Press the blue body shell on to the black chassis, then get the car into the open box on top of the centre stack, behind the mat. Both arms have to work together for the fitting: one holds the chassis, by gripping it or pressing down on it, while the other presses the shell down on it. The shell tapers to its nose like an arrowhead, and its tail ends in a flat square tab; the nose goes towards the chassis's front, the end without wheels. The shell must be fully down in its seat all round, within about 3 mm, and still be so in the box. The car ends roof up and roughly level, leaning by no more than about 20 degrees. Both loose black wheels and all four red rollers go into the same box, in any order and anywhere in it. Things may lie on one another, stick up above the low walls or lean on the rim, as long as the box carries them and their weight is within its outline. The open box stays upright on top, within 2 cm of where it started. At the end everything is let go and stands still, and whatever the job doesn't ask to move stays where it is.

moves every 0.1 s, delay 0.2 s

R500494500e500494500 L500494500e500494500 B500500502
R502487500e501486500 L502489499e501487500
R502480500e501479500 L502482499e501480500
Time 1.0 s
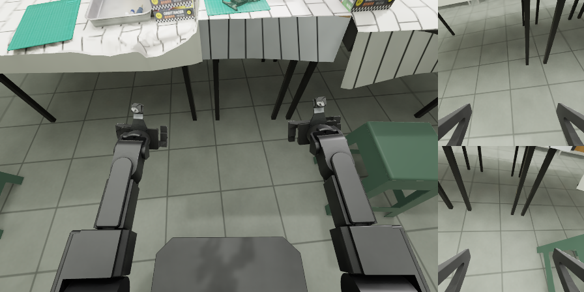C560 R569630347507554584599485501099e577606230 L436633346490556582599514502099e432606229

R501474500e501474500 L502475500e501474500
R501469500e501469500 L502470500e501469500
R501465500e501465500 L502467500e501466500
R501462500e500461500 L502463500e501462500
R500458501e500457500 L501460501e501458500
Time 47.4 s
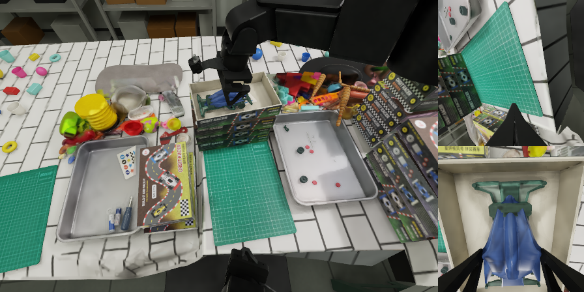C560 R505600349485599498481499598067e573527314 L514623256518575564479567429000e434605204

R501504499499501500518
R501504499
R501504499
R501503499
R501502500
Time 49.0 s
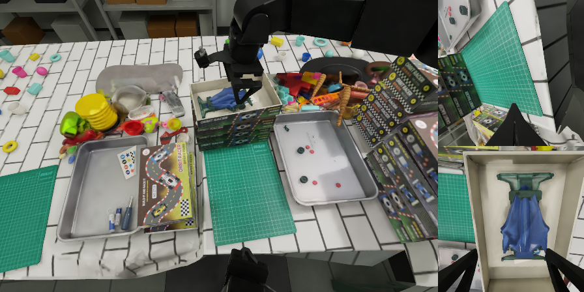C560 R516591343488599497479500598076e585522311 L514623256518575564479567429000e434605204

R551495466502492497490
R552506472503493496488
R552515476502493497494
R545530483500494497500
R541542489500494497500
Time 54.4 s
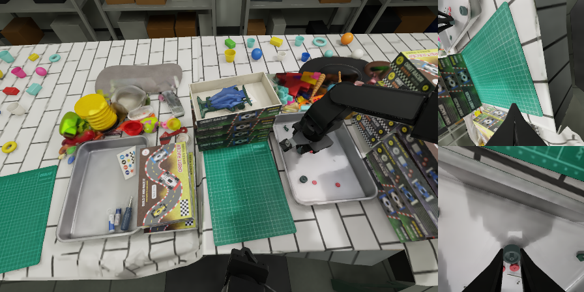C560 R564638325501600497458503591019e613545292 L514623256518575564479567429000e434605204

R481434527507502502490
R479436523506502502490
R479439522506502502490
R478440521505502502490
R474445523505502501490
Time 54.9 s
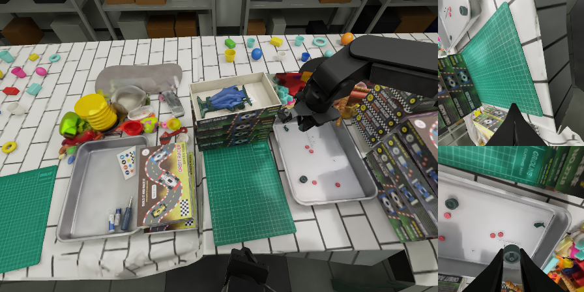C560 R558610334499600503466497594019e613534295 L514623256518575564479567429000e434605204

R469448527506502501490e482475516
R461464533506503502490e472486520
R456479541506505503490
R454490544506505502490
R454492546506506503490
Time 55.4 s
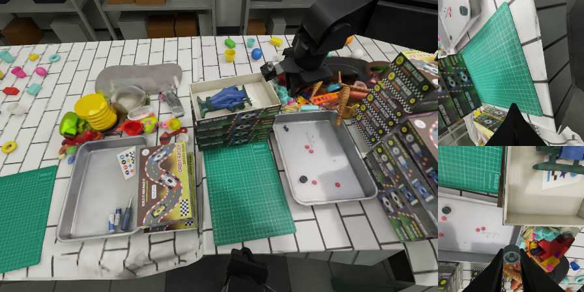C560 R544592345498600509470491595019e605524301 L514623256518575564479567429000e434605204

R467506537505506502490
R480519528504505501490
R493530513501503501490
R501539503
R503528499
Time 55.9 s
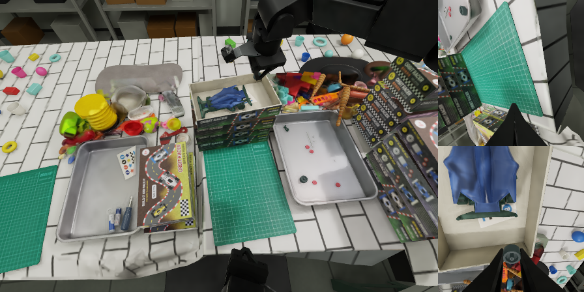C560 R526597362496598518476481595019e586527310 L514623256518575564479567429000e434605204

R500513499
R497502501501500501514
R498500502501500501511
R499501500500500500508
hold
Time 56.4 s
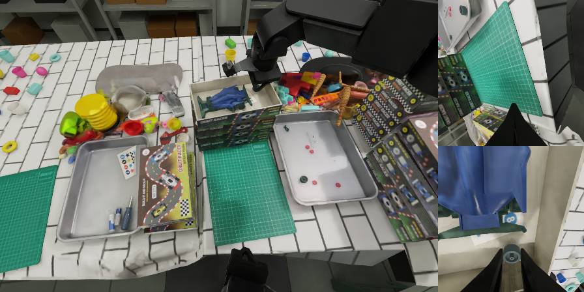C560 R527605362496598517478482596029e585532310 L514623256518575564479567429000e434605204

hold
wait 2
R499485500
R500469500
R509456489500499501500
R518447478501498501500
